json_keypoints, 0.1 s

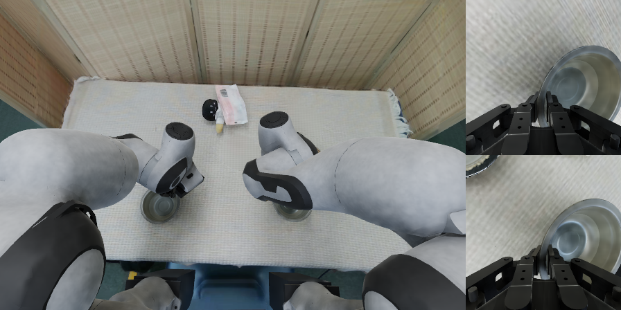R 357 -154 70, -26 -21 -94, -72 -61 34, 7. L 339 216 39, -25 22 -94, -69 63 34, 8. Camera 143 7 875, 38 1 -92, 3 -100 1
{"right": {"points": [388.6, -128.5, 183.2, 366.8, -146.1, 65.8, 347.4, -162.4, 74.9]}, "left": {"points": [369.0, 189.5, 152.0, 328.8, 225.4, 43.8, 348.4, 207.5, 34.3]}}

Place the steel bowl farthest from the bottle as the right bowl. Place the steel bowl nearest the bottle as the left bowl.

{"right": {"points": [390.0, -123.5, 161.1, 366.4, -142.8, 44.6, 351.8, -155.4, 51.5]}, "left": {"points": [370.1, 189.6, 151.8, 321.7, 233.0, 47.6, 357.6, 200.1, 30.1]}}
